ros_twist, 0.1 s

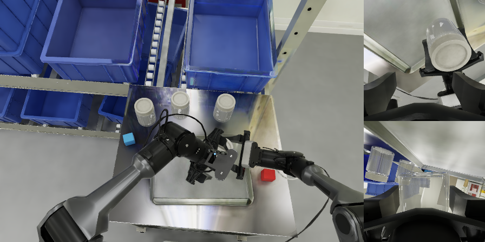R 359 -69 89, 24 90 -36, -96 16 -25, 75. L 287 -29 189, 9 -50 -86, 83 -45 34, 85. Camera 73 58 819, 48 3 -88, 7 -100 1

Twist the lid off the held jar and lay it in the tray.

right_twist: {linear: {x: -0.041, y: 0.021, z: 0.002}, angular: {x: -0.05, y: -0.05, z: 0.16}}
right_gripper: {position: 0.058}
left_twist: {linear: {x: 0.000, y: 0.000, z: 0.000}, angular: {x: 0.00, y: 0.00, z: 0.00}}
left_gripper: {position: 0.086}
